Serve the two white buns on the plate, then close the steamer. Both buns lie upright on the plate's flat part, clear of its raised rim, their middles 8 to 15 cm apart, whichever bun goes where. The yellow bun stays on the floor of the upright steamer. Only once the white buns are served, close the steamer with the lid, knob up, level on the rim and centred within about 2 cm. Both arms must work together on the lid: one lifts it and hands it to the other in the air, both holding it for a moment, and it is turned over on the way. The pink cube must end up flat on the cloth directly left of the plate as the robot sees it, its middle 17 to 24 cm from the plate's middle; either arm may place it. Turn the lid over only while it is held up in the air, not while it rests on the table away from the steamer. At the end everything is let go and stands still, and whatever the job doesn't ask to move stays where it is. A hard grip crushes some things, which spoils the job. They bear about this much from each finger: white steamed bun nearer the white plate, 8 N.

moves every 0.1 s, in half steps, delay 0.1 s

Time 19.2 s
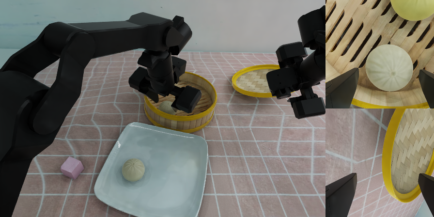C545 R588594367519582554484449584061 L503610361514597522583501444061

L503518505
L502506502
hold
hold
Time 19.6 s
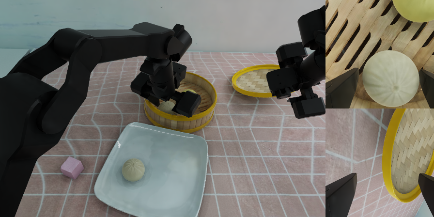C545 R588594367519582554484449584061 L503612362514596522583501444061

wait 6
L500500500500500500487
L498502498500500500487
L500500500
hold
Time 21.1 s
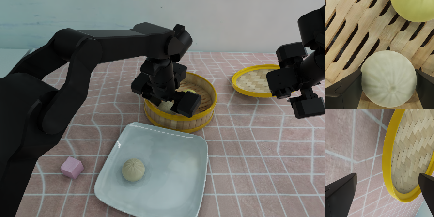C545 R588594367519582554484449584061 L503612361514596522583501444048

L498446500510500494500
L500430502512500492500
L500434500512500492500
L500444500510500492500
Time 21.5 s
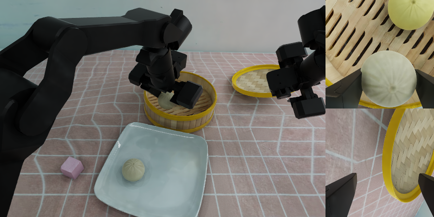C545 R588594367519582554484449584061 L503600362518594530583502444048

L500470500505500497500
L502490500
hold
hold
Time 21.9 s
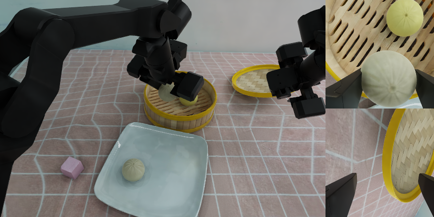C545 R588594367519582554484449584061 L503597362520593532583501444048

hold
hold
R505510507500500500467 L500494480500502500500
R511518515500500502467 L505488460498506502500
R514532521500498500480 L509494430495512503500
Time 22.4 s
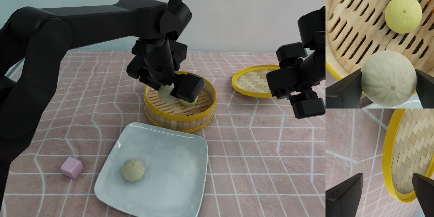C545 R590596368519582553485449585028 L504596358520593531582502443048

R512536527 L512506410493514505500
R510540529502498500506 L513526388490518506500
R510542529 L513538376490522506500
R507534524 L514554382492524507500
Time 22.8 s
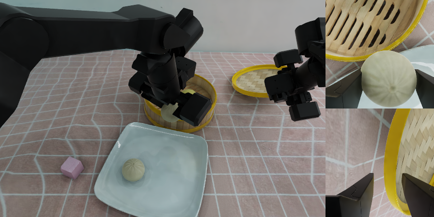C545 R592604373518582554484448584028 L506599337519595523575501434048

R506530520 L513562394494522507500
R502516511 L508568436497512503500
R501506504 L504572472498506502500
L501556494
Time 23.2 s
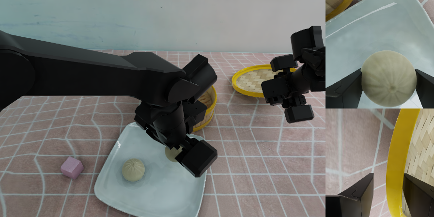C545 R593608375518582554484448584028 L508610323519596519567501426048

L501540496
L500516500
L500506500
hold
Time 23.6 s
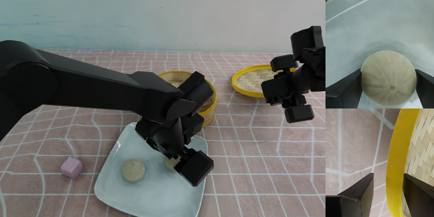C545 R593608375518582554484448584028 L508617323519596519567501426049

hold
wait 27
R500500502500500500472 L500500500500500500514
R499504504500500500472 L502498500500500498514
R500502502500500500485 L500500500500500500506
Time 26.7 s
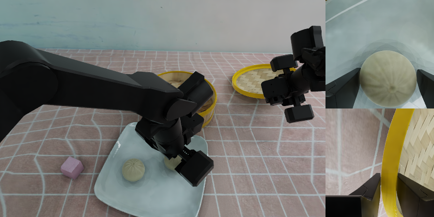C545 R593608376518582554484448584013 L508617323519596518567501426061

R500502500498500500489
R501492496498500500489 L500478500
R500480492500500500489 L500456500
R499462487 L500426502503494495500
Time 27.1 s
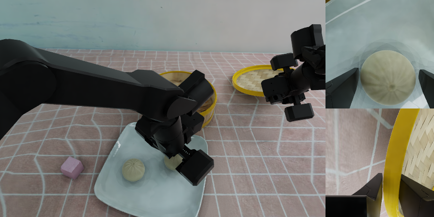C545 R593607376518582554484448584011 L508615323519597518567501426061

R499448485 L498408502504488491500
R502434484 L492416508507462471500
R500428484 L488436516510438453500
R499440487 L484454519509426441500
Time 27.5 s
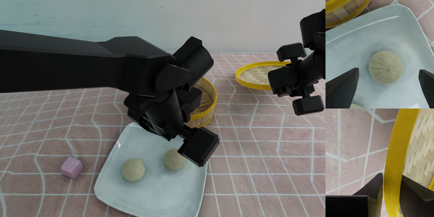C545 R593596373518582554484448584010 L507599324527593526579495438061

R498452489 L488456516508430436500
R499472494 L484460517503434433500
R502488498 L484458517502438429500
L484458519499444424500
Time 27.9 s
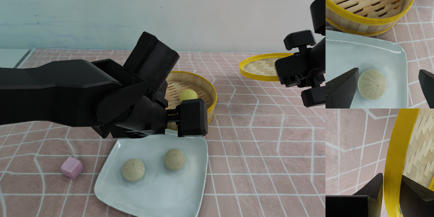C545 R592589371518582554484448584010 L505591327545574549589459480061

L486458517497448421500
L486456517494454419500
L486456515492460414500
L482456518493466412500
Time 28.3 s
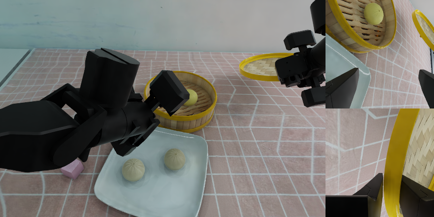C545 R592589371518582554484448584010 L503581332558543569549414512061

L482456516491470410500
L482456515491480410500
L482456515493486410500
L485462513495492423500
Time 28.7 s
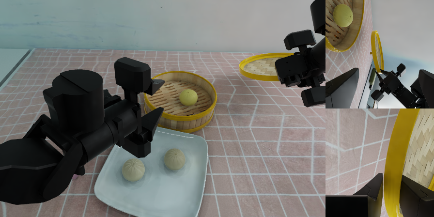C545 R592588371518582554484448584010 L501572335562513578494402520061

L488466510496498434500
L490476508496500452500
L493484505498502465500
L497494503500500484500
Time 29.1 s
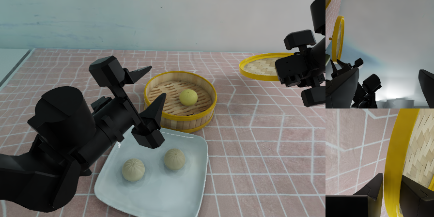C545 R592588371518582554484448584010 L499565337560489580454414522061

hold
hold
hold
hold
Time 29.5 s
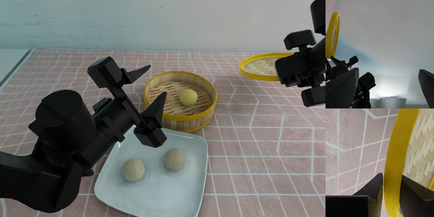C545 R592588371518582554484448584010 L499565337559486580450416522061

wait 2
R484496490507500506490 L500500500500500500479
R467492480514500509490 L500500500500500500479
R450486468525498516490 L500500500500500500490
R439482462533498520490 L500500500500500500510
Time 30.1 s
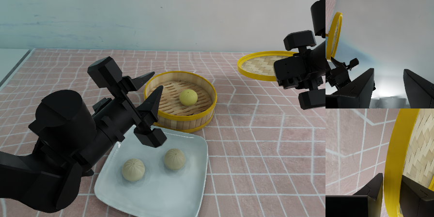C545 R588587368515579560486442580010 L499565337559486580450416522037

R425478452539496527490
R412474446544492534490
R406472442544488541490
R405470440542486542490
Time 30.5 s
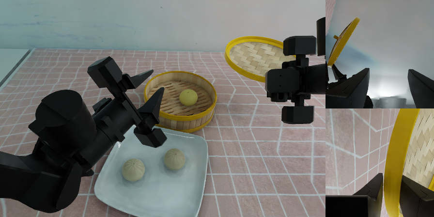C545 R572583359498561579498421561010 L499565337559486580451416522039

R403468437539482546490
R403470437539478548490
R403470437534472551490
R404468436532470550490
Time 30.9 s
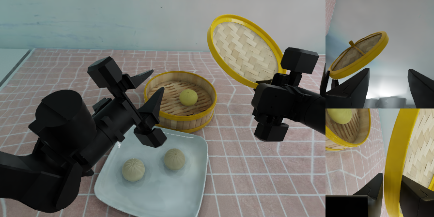C545 R552577347471532590519410538010 L499565337559486580451416522039

R409470439528468549490 L511488505500504502500
R413470442524468548490 L523476509501508504500
R431476452518472541490 L534462512503514507500
R440480458513474534490 L538456513502516509500
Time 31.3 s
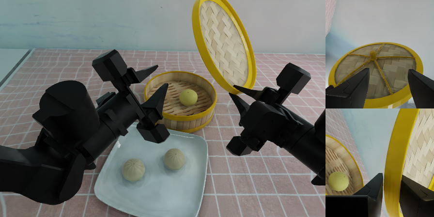C545 R534570336446502584543414529010 L502562339562487577453415523039

R457486470509482525490 L532464511501512506500
R466490476506486518490 L526472510501508504500
R484496488504492509490 L513486505
R495498497 L504494501
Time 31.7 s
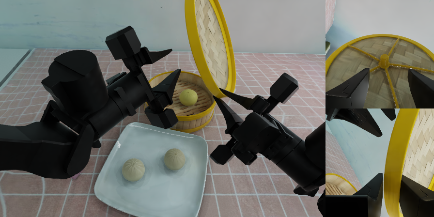C545 R525567330437486577553420529010 L508555341568489572458413526039

hold
hold
hold
hold
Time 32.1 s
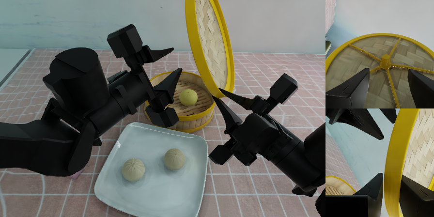C545 R525567330437486577553420529010 L508555341568489572458413526039

L518494512500502500500
L534492524502504502500
L545488537
L550488542
L541490538500502500500
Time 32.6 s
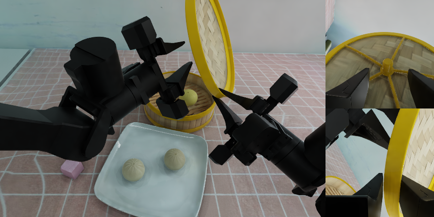C545 R525567330437486577553420529010 L515554346570489571460412526039

L530494529
L513498515
L505498503
hold
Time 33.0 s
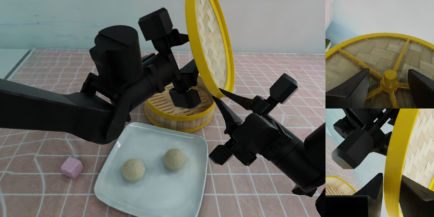C545 R525567330437486577553420529010 L520553351571489570460412527039

hold
hold
L500500500500500500461
L500500500500500500461
L500500500500500500476
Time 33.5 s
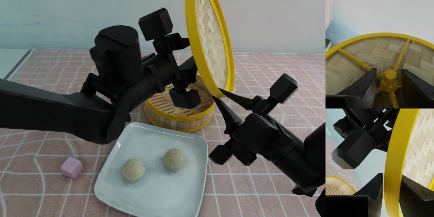C545 R525567330437486577553420529010 L520553351571490570460412527014

L500500502500500500487
L500500500500500500487
L500498502500500500487
hold
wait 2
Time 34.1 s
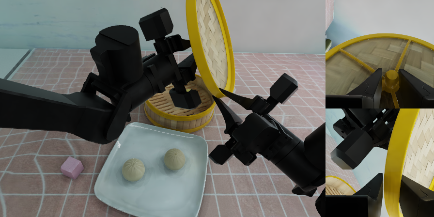C545 R525567330437486577553420529010 L520553351571490570461412527014

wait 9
R500500500500500500522
R500502500500500500522
R500500500500500500520
L503502497
R514504483 L503502497
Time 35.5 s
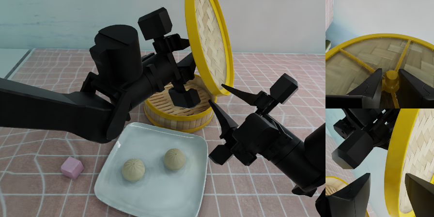C545 R525567330437486577553420529032 L520553351570490570460412527014

R528508467
R552516450490500492500 L499502504504498509490
R570514442479500483500 L498502510510494519490
R581520450461500475500 L498500516519492533490
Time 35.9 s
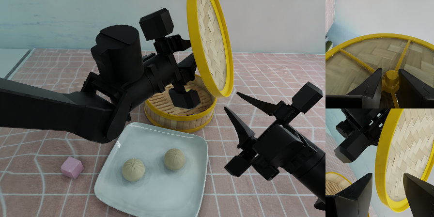C545 R532568322437490577551420531031 L520554352571491570464410526014

R582520461449500472500 L497500522525490544490
R564504469459502483500 L497504530530490560490
R546502476469504491500 L496510536536490569490
R523500491484504497500 L495522540538492578490
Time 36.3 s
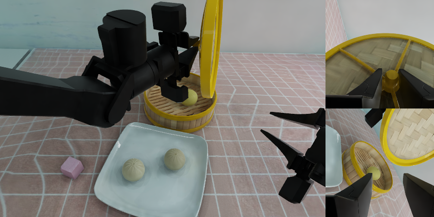C545 R548571314439525576539427556031 L519556358567504574502400504014

R507500497 L495532540539494582490
L495542540538500586490
L497548542538504586490
L497558542536508586490
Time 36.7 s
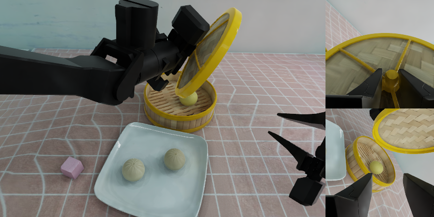C545 R548571314439527575539428558031 L517563365561520576551416481014

L495566542536512588490
L495574540531516583490
L496576538528518578490
L497566532521516564490
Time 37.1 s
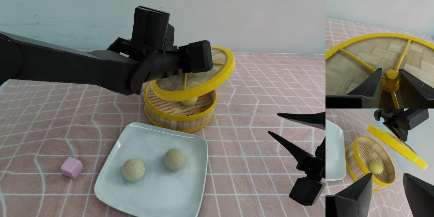C545 R548571314439527575539428558031 L515579374553538576585470456014

L496558526517514553490
L498542518512512538490
L499530514508510526490
L500514508505504513490
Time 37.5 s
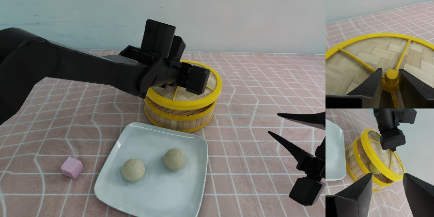C545 R548572314439527575539428558031 L514588378548545575585498447014

hold
hold
hold
hold
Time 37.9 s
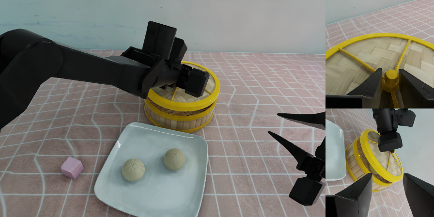C545 R548572314439527575539428558031 L514589379547546575584502446014

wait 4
L500508500
L502516498
L500524500
L500528500498500500490
L500524500
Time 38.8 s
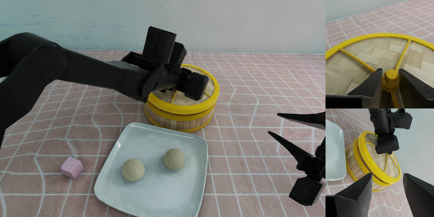C545 R548572314439527575539428558031 L514593378547546575584502446014

L500518500
L502506500
hold
hold
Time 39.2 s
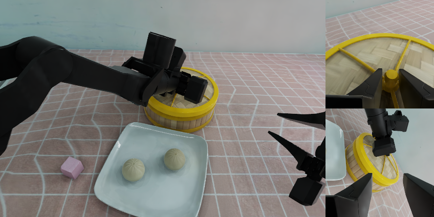C545 R548571314439527575539428558031 L514595379547546575584501446013

hold
L500500500500500502522
L498496500500500502522
L500492500500500500520
L500490500
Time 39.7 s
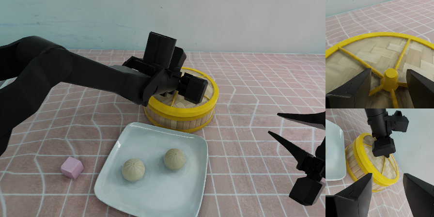C545 R548571314439527575539428558031 L514595378547547575584501446035

L494480490
L488474481
L477468464
L471462455
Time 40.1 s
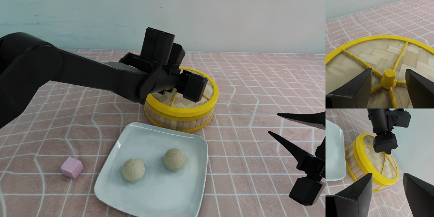C545 R548571314439527575539428558031 L512590375547546575584501446034

L464456443
L459458436
L462464438
L467468447
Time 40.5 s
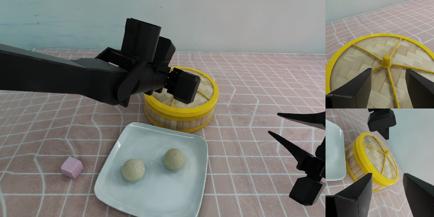C545 R548571314439527575539428558031 L506582365547546575584501446034

L475478464
L483484474
L493492486
L497496495
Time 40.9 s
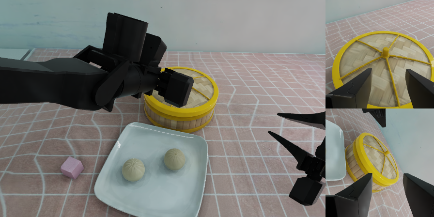C545 R548571314439527575539428558031 L501578358547546575584501446034

hold
hold
hold
hold
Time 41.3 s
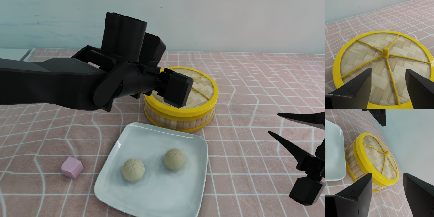C545 R548571314439527575539428558031 L501578358547546575584501446034

hold
hold
hold
hold
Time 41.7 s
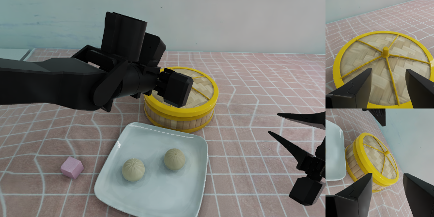C545 R548571314439527575539428558031 L501578358547546575584501446034

hold
hold
hold
hold
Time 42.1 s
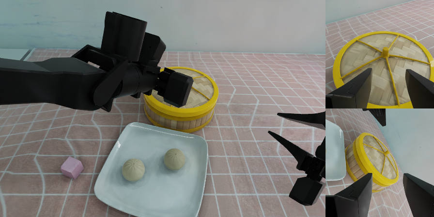C545 R548571314439527575539428558031 L501578358547546575584501446034

done
